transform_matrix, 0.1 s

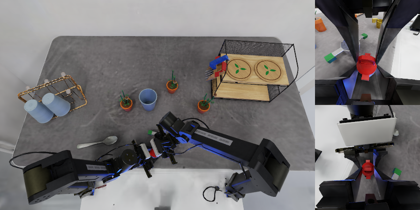R 148 16 66, -23 55 -80, 93 36 -3, 31. L 145 22 19, 38 -74 -55, -89 -46 0, 44. Camera -7 2 887, 41 1 -91, 1 -100 -1
right matrix: -0.271 0.934 -0.233 0.148 0.754 0.356 0.552 0.016 0.598 -0.026 -0.801 0.066; gripper: 0.031
left matrix: 0.255 -0.888 0.384 0.145 -0.491 -0.461 -0.739 0.022 0.833 0.000 -0.553 0.019; gripper: 0.044

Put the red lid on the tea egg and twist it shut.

right matrix: -0.144 0.978 -0.150 0.146 0.792 0.204 0.575 0.016 0.593 -0.036 -0.805 0.064; gripper: 0.000
left matrix: 0.257 -0.887 0.384 0.145 -0.490 -0.462 -0.739 0.022 0.833 0.001 -0.553 0.019; gripper: 0.000
